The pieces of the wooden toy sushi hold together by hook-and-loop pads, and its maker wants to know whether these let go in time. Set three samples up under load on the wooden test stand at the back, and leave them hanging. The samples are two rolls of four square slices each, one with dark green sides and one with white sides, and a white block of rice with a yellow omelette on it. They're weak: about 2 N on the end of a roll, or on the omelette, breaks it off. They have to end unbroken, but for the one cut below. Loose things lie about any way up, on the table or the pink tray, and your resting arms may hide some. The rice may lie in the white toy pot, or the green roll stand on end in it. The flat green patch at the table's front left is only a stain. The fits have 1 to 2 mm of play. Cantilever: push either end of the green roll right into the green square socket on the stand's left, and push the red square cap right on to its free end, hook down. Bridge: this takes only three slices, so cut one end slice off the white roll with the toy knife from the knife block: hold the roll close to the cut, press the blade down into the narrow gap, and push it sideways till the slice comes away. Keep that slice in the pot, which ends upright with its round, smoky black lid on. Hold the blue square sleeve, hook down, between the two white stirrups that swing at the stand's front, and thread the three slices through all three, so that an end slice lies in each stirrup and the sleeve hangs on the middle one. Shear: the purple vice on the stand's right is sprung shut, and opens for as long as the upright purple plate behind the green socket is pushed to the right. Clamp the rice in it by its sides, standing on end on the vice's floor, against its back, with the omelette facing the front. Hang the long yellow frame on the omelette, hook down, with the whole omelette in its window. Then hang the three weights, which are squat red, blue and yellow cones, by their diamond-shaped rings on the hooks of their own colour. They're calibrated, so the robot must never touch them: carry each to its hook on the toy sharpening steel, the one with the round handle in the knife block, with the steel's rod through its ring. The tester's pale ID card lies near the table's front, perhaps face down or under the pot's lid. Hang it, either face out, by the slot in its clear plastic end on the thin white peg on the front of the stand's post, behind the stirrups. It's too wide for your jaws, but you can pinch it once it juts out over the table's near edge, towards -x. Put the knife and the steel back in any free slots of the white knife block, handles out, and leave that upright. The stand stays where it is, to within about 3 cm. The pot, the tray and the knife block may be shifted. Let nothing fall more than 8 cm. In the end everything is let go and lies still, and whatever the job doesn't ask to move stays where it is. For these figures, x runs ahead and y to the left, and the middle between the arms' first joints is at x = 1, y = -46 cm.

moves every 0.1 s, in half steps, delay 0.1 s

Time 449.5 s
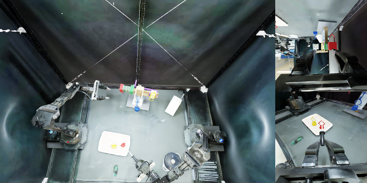C564 R505788262437542565573503568015 L458759371588548498502501600061

R498534507
R498534507
R497534510
R497534510
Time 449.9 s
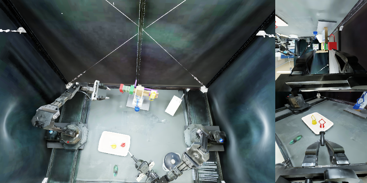C564 R504791262437542565572502569014 L458759371588548498502501600061

R497536510
R499536508
R500530507
R501524504
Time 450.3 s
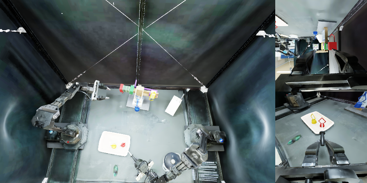C564 R503793263437542565572502569014 L458759371588548498502501600061

R502522503
R502520503
R502520503
R502520503
R502520503
R502514503
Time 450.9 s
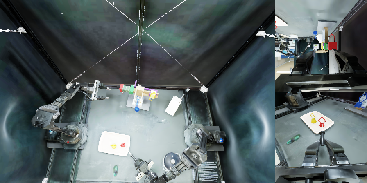C564 R503795264437542565572501569014 L458759371588548498502501600061

R501508502
R500504500
hold
hold
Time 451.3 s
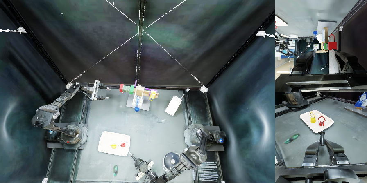C564 R503796264437542565572500569014 L458759371588548498502501600061

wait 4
R495502506
R487500513
R482502519
R481502522
R483502518
R484500515
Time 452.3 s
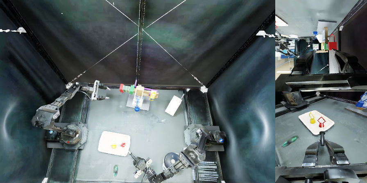C564 R501797267438542566573501569014 L458759371588548498502501600061

R484502512
R484500515501498502490
R483498513
R484498512
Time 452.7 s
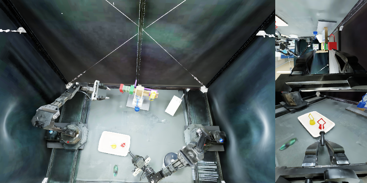C564 R498797270437542566572501569014 L458759371588548498502501600061

R489500511
R489498511
R491490504
R496486501
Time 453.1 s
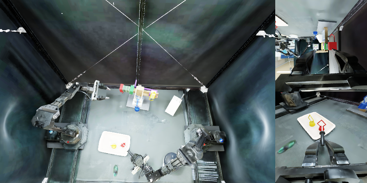C564 R497797272437542566572501569014 L458759371588548498502501600061

R498482497
R496476495
R496472495
R496468495
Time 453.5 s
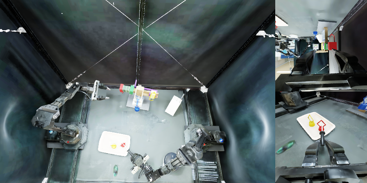C564 R497797273437542566572499569014 L458759371588548498502501600061

R496462495501500504490
R496458495502500506490
R495452496506500511490
R495448494507498512490
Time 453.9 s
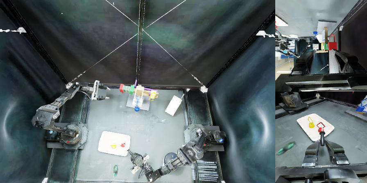C564 R497795274437540567573498569014 L458759371588548498502501600061

R494450495507500512490
R495452496507500512490
R492458503503504510490
R491462512499506508490
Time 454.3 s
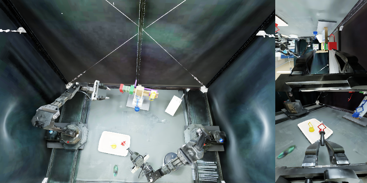C564 R496790275437534570573497568014 L458759371588548498502501600061

R487464520496508508490
R485462529494510509490
R482462536494512509490
R482462539494514509490
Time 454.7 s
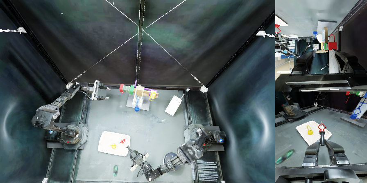C564 R495788279439532572576499565014 L458759371588548498502501600061

R482462542494516509490
R481460547494516509490
R479460554494518509490
R478462557494518509490
